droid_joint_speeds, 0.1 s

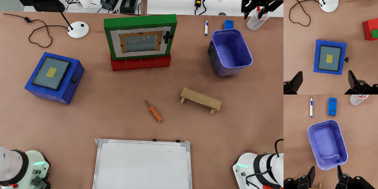R joints 8 1 5 -105 -11 108 23, 577 -447 386, 10 -17 -98, -12 -98 16, 49. L joints 1 -3 -9 -94 1 90 -1, 535 466 477, -1 0 -100, -11 -99 1, 89. Camera 0 2 927, 38 0 -93, 1 -100 1

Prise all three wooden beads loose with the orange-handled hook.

[0.12, 0.06, 0.09, -0.17, -0.26, 0.30, 0.33, 0.45, 0.00, 0.00, 0.00, 0.00, 0.00, 0.00, 0.00, 0.00]
